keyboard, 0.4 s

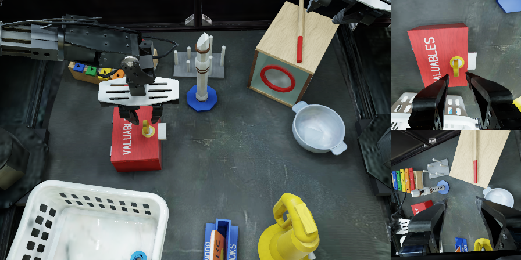R 222 439 449, -25 87 42, 92 35 -17, 45. L -112 646 349, -1 100 0, 100 1 5, 26. Camera 770, 0 89 45, 100 1 0

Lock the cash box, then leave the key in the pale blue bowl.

L> f11 x1
